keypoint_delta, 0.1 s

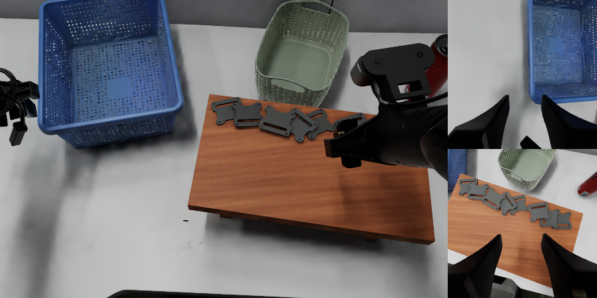R 177 465 275, -11 85 52, 98 1 20, 55. L -316 538 357, 10 93 36, 97 -18 18, 43. Camera 691, 0 88 48, 100 0 0

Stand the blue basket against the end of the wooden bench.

R499500501505498502496498501 L500499503496500501505500502
